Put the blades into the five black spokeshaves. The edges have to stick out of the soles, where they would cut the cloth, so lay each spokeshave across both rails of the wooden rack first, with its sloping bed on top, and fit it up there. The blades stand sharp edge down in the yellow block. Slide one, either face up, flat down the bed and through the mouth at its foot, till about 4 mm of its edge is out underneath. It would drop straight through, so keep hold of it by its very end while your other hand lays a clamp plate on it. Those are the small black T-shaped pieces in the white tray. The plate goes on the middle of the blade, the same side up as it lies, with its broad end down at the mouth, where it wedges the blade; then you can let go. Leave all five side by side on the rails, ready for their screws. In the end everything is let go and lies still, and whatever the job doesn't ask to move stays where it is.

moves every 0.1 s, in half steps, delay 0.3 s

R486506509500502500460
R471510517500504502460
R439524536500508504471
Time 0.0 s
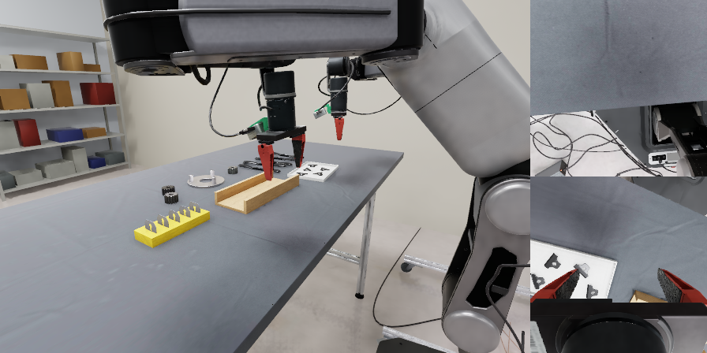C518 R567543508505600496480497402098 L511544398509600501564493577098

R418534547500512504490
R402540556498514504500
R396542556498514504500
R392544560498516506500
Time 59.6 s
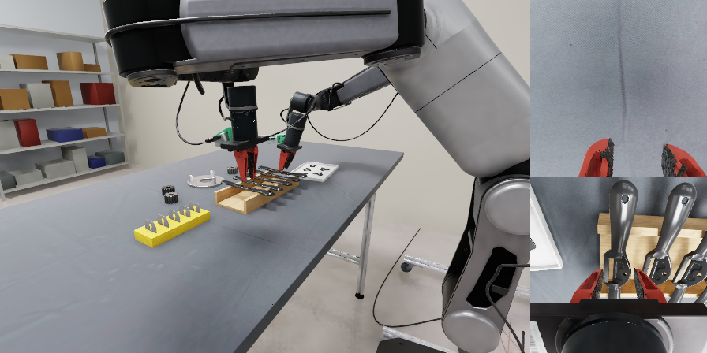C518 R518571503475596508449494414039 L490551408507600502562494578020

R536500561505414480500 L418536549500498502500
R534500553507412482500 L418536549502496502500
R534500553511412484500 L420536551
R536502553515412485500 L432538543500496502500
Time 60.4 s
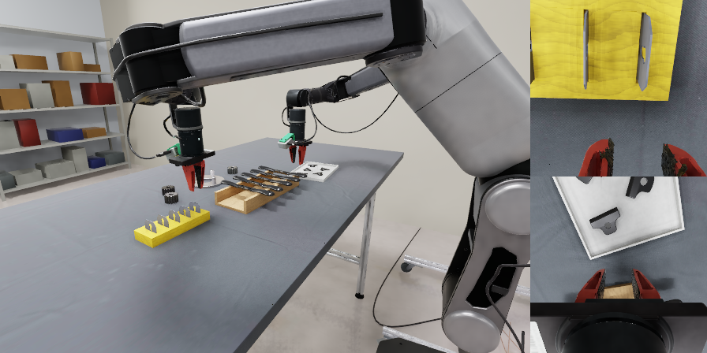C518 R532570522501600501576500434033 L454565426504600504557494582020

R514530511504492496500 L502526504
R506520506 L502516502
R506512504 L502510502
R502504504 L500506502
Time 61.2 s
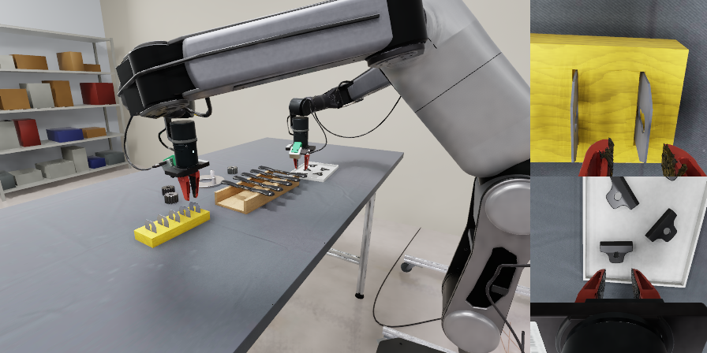C518 R536577528504599509592500462033 L451572429504600505557494582020

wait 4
R502506502 L500502500
R502512504 L502506500
R504524506 L502510502
R502534508 L504514502
R502534504 L504514502
R504530502 L502514500
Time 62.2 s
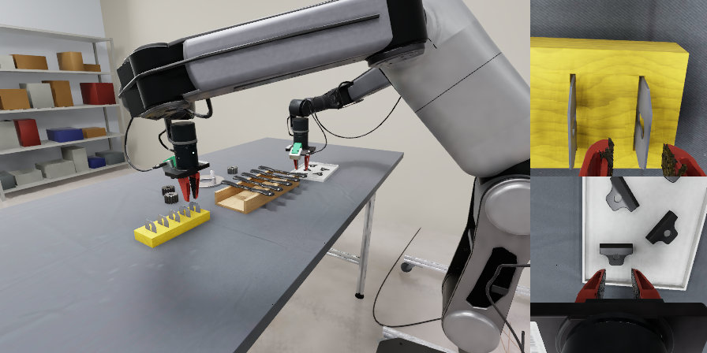C518 R536578528504599510593500462033 L451573429504600505557494582020

R502520500 L500510500
R500512498 L500508500
R498504498 L502504500
R498502496
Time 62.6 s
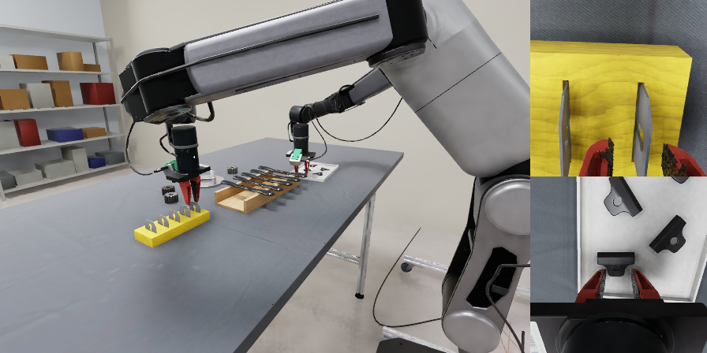C518 R537584530505599510592499462033 L451576430504600505557494582020

R498502496
R498502496
R498502496
R496502496
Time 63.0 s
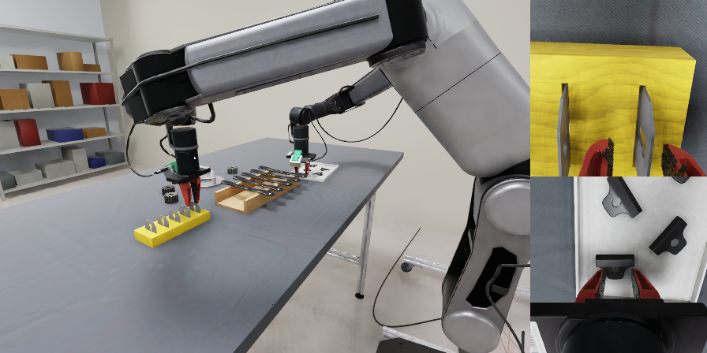C518 R537585530505599510592499462033 L451576430504600505557494582020

R498502496
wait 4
R500502498498500500475 L500500500500500500480
R500500498498500500475 L500500500500500500480
R502500498500500500486 L500500500500500502493
R502500498500500500486
R504500498500500498486
hold
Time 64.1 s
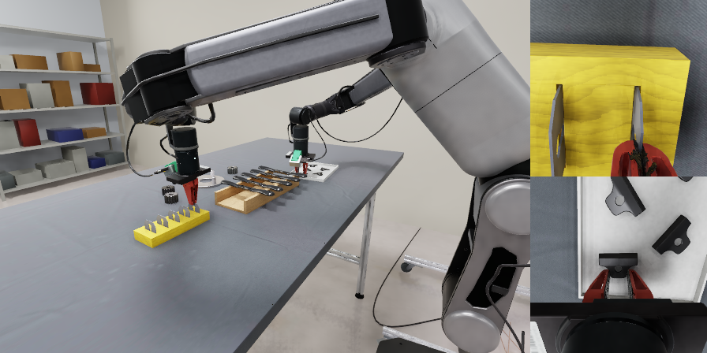C518 R536585530504599510593500462022 L451576430504600506557493582001

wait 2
R504494500 L500492500
R502486500 L498486500
R502472500 L498472500
R500460502 L498458500
R496460506 L496458500
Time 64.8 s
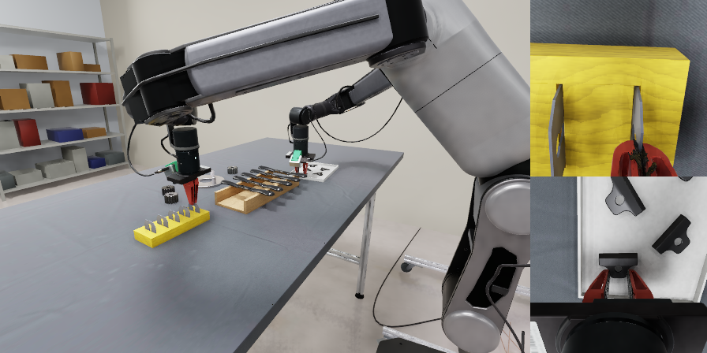C518 R537585529504599510593500462022 L451576430503600505558494582001

R498468508 L494468500
R500482508 L498482498
R500490508 L498488498
R502492508 L500492498
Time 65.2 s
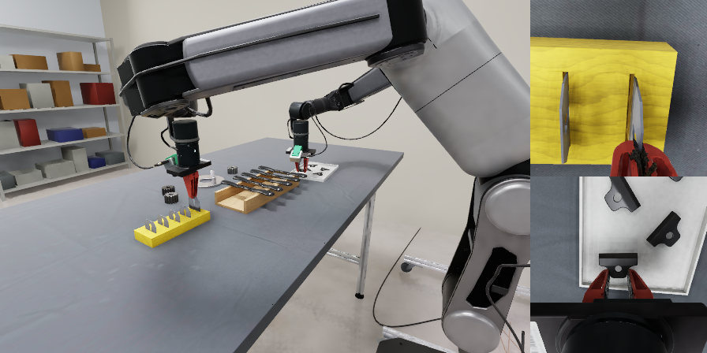C518 R537580528505600509593499463022 L451572430503600506558494581001

R502492508 L500494498
R500492506 L500494498
R500492506 L500494500
R500492506 L500494498
R500492506 L498496500
R500492506 L498496500
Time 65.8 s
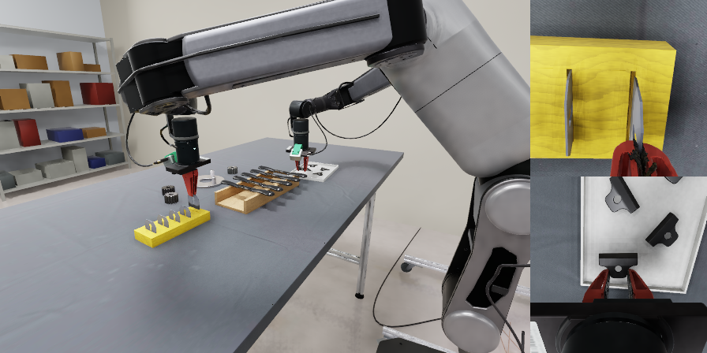C518 R537579528505600509593499463022 L451570430503600506558494581001

R500494506 L500496500
R500496504
R502498502 L498496500
R502498502 L498496500
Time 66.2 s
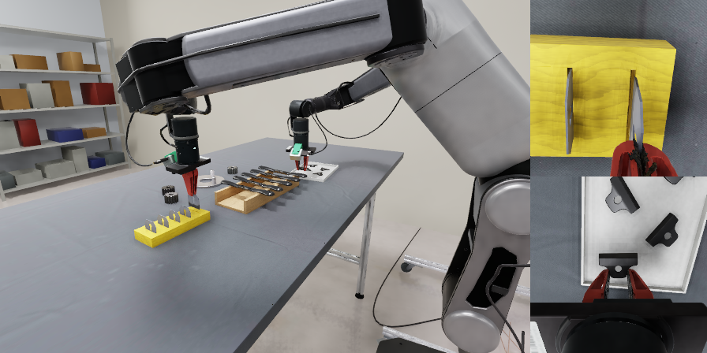C518 R537579529504599509593499463022 L451570430503600506558494581001

R500498504
R500498504
hold
R500498504
R500498504
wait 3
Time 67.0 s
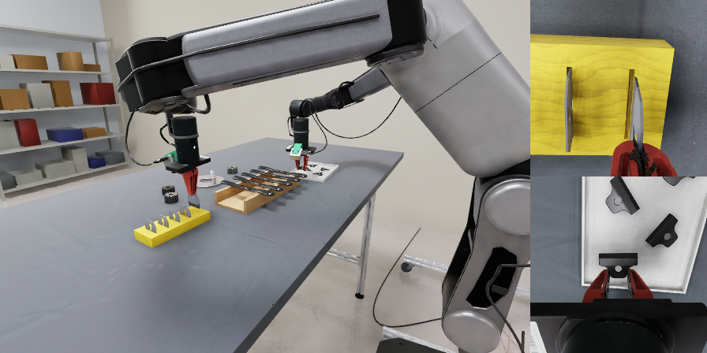C518 R537578529504599509593499463022 L451569430503600506558494581001

hold
R500496500 L500490500
R500492500 L502480500
R498486498496500502490 L511466514504500498499
R496480494494502504490 L523456529508502496499
R492474492488504510490 L544462558518504493499
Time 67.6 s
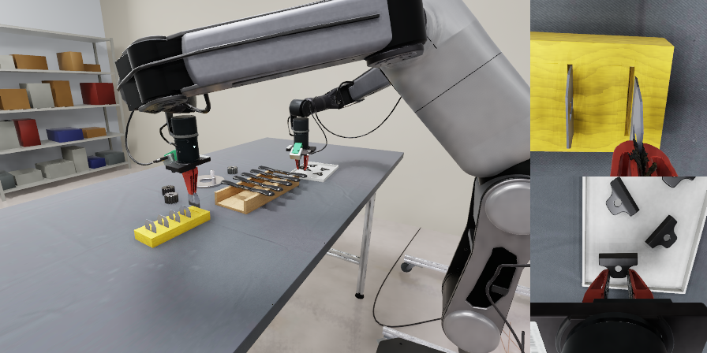C518 R537578529505599509593499462022 L451568430503600505558494581001

R488472490482506513490 L561474580524506489499
R486470491477508517490 L577484591526510487499
R481468487471510521490 L584488599528510487499
R481468485467512523490 L590490601529510485499
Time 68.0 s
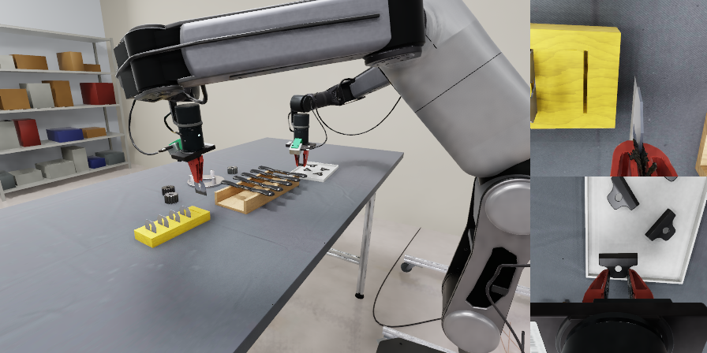C518 R536574528501600503592501461022 L456562436507599513557485581001

R479468485463514527490 L592494599527510483499
R477470485461514529490 L594498597527508483499
R479470487461514529490 L596502597527508483499
R479476487465514529490 L596508597525510483499
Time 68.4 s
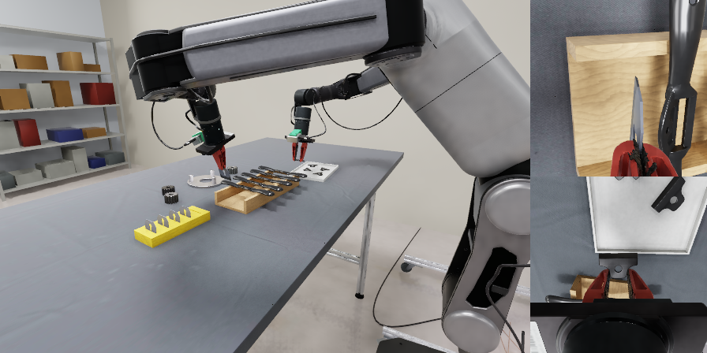C518 R531568524485597481588505453022 L471558455517593532559465573001

R479482487467516525490 L596510597525510483499
R483492485471512521490 L594512599527510483499
R483498487477510519490 L594514597527510481499
R489508486484508511490 L592518595525508483499
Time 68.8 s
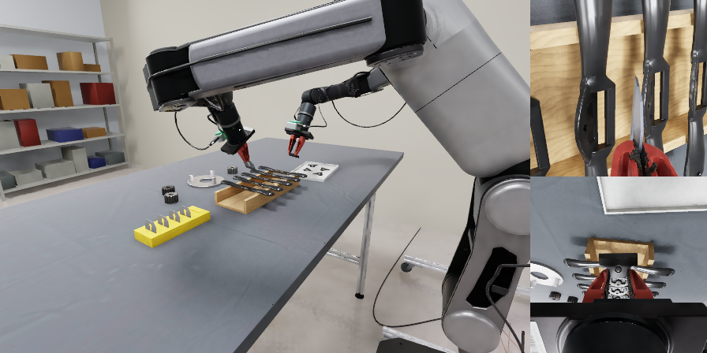C518 R526561520464585460583510446022 L485557472527584546557447563001

R492514488490504506490 L591518591523508483499
R492516488494502504490 L577528569518508487499
R494518490 L560536550512506490499
R496514490 L537540525506504492499
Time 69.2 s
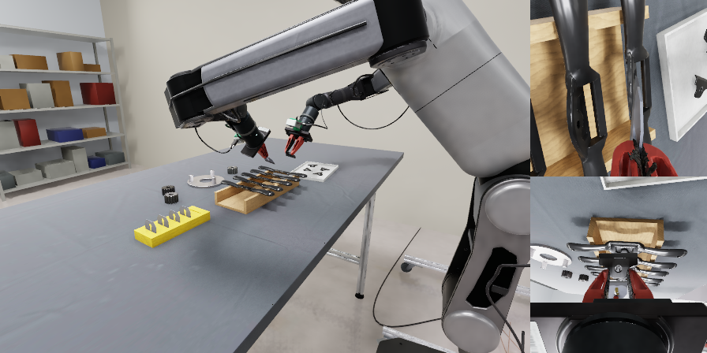C518 R522560516450571450578511438022 L502559493540569561552429547001

R496510492 L520538509
R496506494 L512526502
R496506496 L510516502
R496504496 L508506504
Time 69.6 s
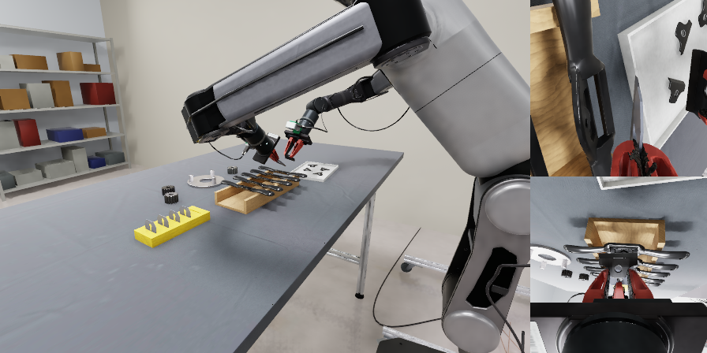C518 R522562515449569449577510437022 L510564501545562564550423539001

R496504498 L506504504
R498504496 L506502502
R498504498 L508502502
R498504498 L508502504
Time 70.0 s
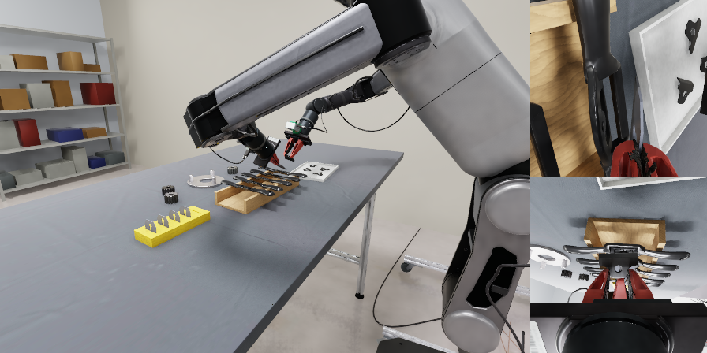C518 R522562515449569449577510437022 L511567501545562564549423540001

R498504498 L506502502
R498504498 L508502502
R498504496 L508502502
R498504496 L506502502
R498504496 L506502502
R498502496 L506502502
R498502498 L506502502
L506502502
L506502502
L506502502
L506502502
L504502502
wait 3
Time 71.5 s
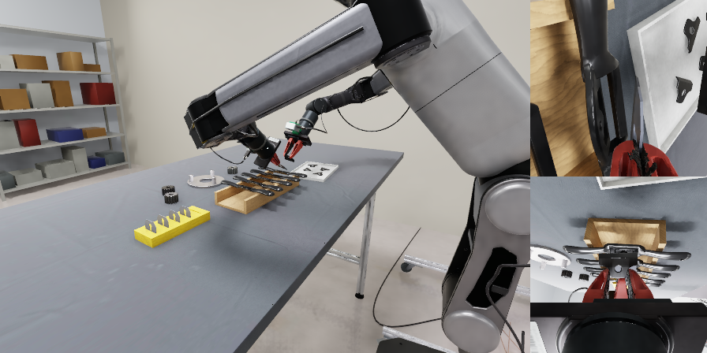C518 R521562515449569449577510437022 L511567501546562564549422539001

L500502500
L500504500502500500499
L498510500502498500499
L496516498
L498516496500498502499
L500512494
L504508492500496498499
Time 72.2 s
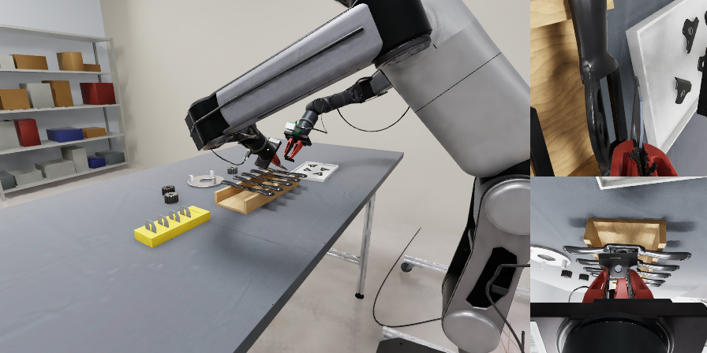C518 R521562515449569449577510437022 L512568501546561565549422539001

L508504492498494496499
L506504494494492490499
L504506494491488486499
L502510496489488486499
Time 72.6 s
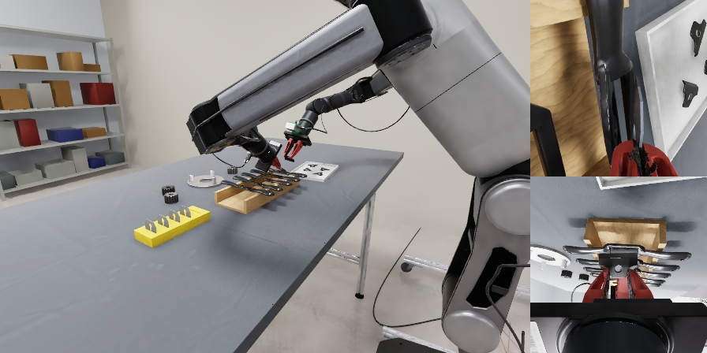C518 R521562515449569449577510437022 L512570501545561566548422539001

L500510498492490488499
L502508502494494492499
L500510504
L502506506
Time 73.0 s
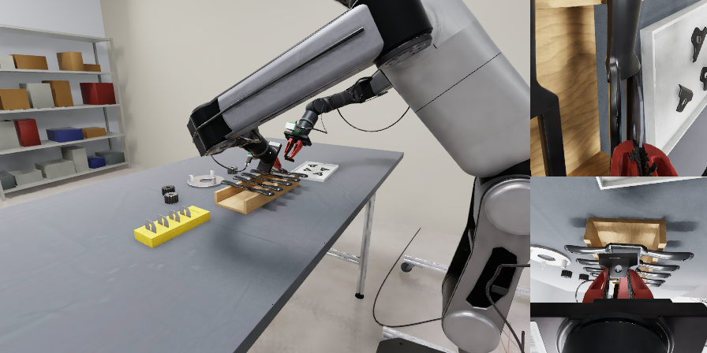C518 R521562515449569449577510437022 L513571501545560566539420547001

L502504504
hold
hold
hold
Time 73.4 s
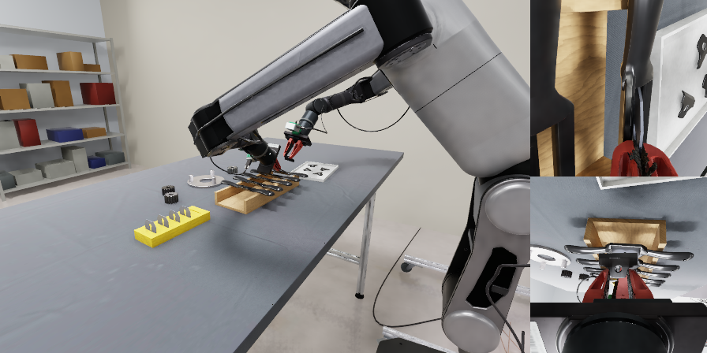C518 R521562515449569449577510437022 L512572501544561566535420549001

hold
R496502494498500500490
R492504488496500502490
R485506477492500506490 L500500500
R483508467488500508490
R483512465488498506490
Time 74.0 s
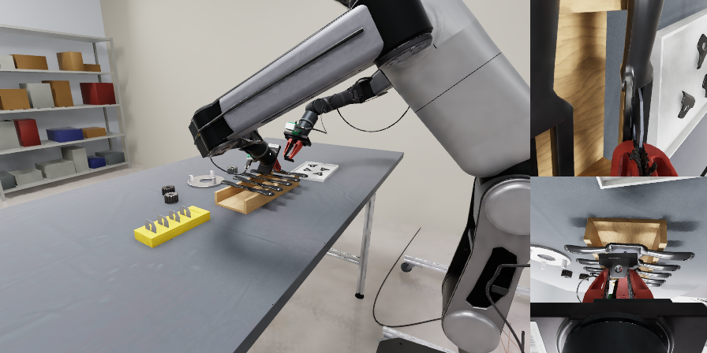C518 R521563514449568448577510437022 L512572501545561566535420549001

R485514469490498504490
R487514478494500504490
R491516484
R496512490
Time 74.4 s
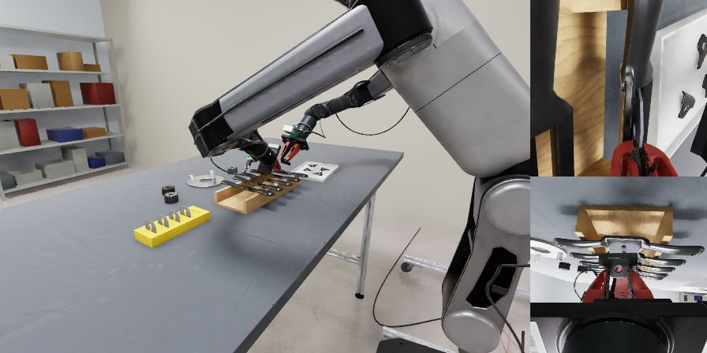C518 R518564509446563444576510436022 L512572501545561566535420549001

R496508494
R498504498
hold
hold
